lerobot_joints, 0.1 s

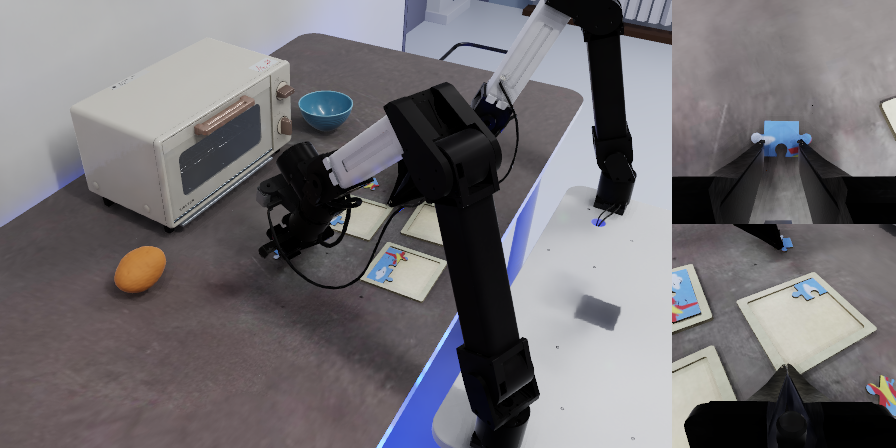R joints 20 105 40 23 -34 -29, 343 -77 14, 36 73 -58, 89 -45 -1, 0. L joints -22 114 70 -16 -3 -5, 430 135 12, 48 -14 -87, -29 -96 0, 29. Camera -95 876 758, 40 -69 -61, -86 -51 0
{"right_j1.pos": 20.4, "right_j2.pos": 104.8, "right_j3.pos": 40.0, "right_j4.pos": 22.8, "right_j5.pos": -34.2, "right_j6.pos": -28.9, "right_grip.pos": 0, "left_j1.pos": -22.4, "left_j2.pos": 114.4, "left_j3.pos": 69.5, "left_j4.pos": -15.5, "left_j5.pos": -2.6, "left_j6.pos": -4.9, "left_grip.pos": 32}

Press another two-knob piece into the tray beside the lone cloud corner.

{"right_j1.pos": 20.4, "right_j2.pos": 104.8, "right_j3.pos": 40.0, "right_j4.pos": 22.8, "right_j5.pos": -34.2, "right_j6.pos": -28.9, "right_grip.pos": 0, "left_j1.pos": -22.4, "left_j2.pos": 114.3, "left_j3.pos": 69.9, "left_j4.pos": -16.9, "left_j5.pos": -2.4, "left_j6.pos": -5.2, "left_grip.pos": 24}
